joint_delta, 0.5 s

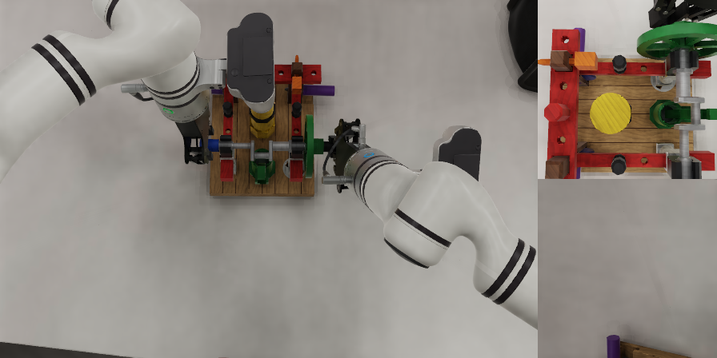R joints 44 108 -129 -86 25 66 148, 423 -47 84, 48 21 -85, -86 -7 -50, 13. L joints -70 -93 126 53 104 83 224, 398 120 129, -1 -8 -100, -100 -9 2, 27. Camera 105 10 1018, 27 3 -96, 10 -99 0

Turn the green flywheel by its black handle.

R552487537524547518478487 L464568465651491585184473
